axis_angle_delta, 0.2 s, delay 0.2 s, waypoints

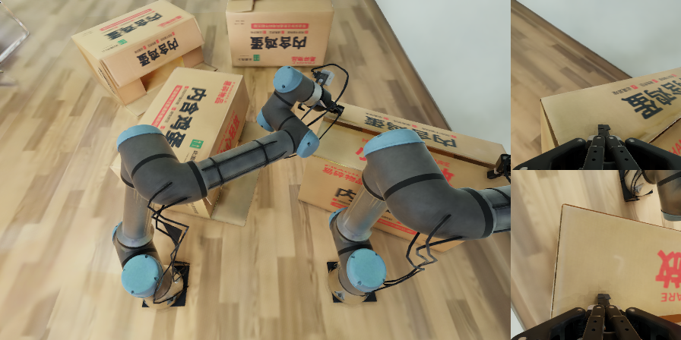R 237 -747 374, 23 25 -94, 27 91 31, 0. L 514 -325 387, 23 -71 -67, -79 -54 30, 0. Camera -182 -19 1060, 56 1 -83, -2 -100 -2

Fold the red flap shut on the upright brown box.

right position: 0.3 -0.1 -1.3; rotation: 0.76 0.51 -0.40 0.1; gripper: 0.0
left position: -0.9 0.4 -2.6; rotation: 0.68 0.12 0.72 0.2; gripper: 0.0
